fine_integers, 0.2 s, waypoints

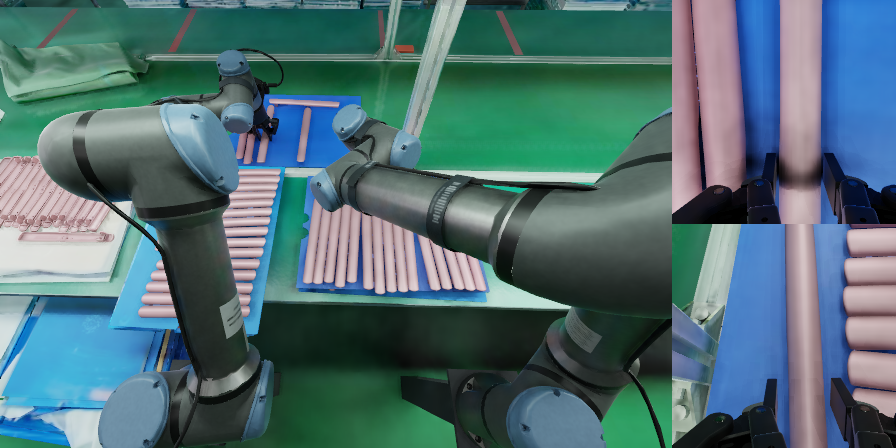R 554 -151 57, 6 -50 -86, -99 -12 0, 38. L 798 293 12, 18 0 -98, 0 -100 0, 34. Camera 77 9 733, 46 2 -89, 3 -100 -1
55446,-15109,5704,20538,-18131,5526,3800,79757,29258,1242,31235,9,2902,3376

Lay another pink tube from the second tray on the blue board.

55443,-15092,5207,20515,-18135,5521,3838,79753,29270,1245,31234,9,2916,3347
